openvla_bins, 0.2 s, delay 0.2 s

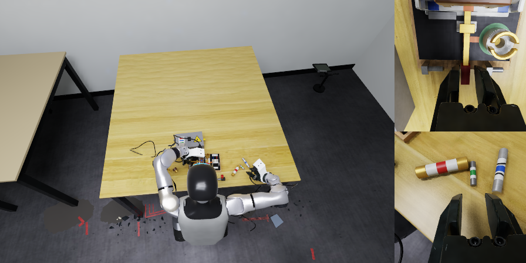R 300 227 1202, -52 -14 84, 74 -57 36, 25. L -47 181 1245, 17 53 83, 0 84 -54, 17. Camera 1181, -1 -53 -85

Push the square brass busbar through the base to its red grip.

128 128 128 128 128 128 80 128 128 128 128 130 128 49
